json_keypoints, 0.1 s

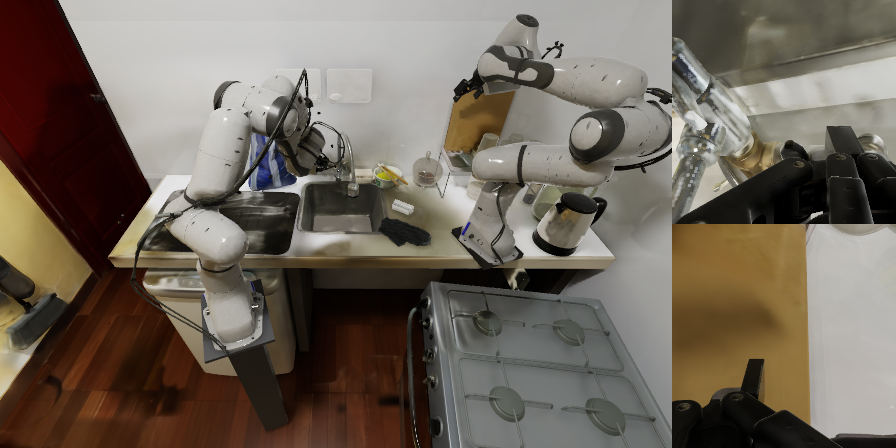R 353 -536 413, 50 -1 -86, 1 100 -1, 89. L 538 1 106, 32 -50 -80, 70 70 -16, 2. Camera -657 363 908, 69 -25 -68, -34 -94 0
{"right": {"points": [292.0, -534.5, 516.8, 352.2, -589.9, 413.5, 352.8, -481.1, 412.8]}, "left": {"points": [500.1, 61.0, 203.0, 545.7, 8.2, 104.7, 530.4, -7.1, 108.3]}}

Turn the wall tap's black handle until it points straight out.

{"left": {"points": [490.5, 61.5, 211.1, 532.9, 3.7, 114.2, 517.7, -10.5, 118.4]}}
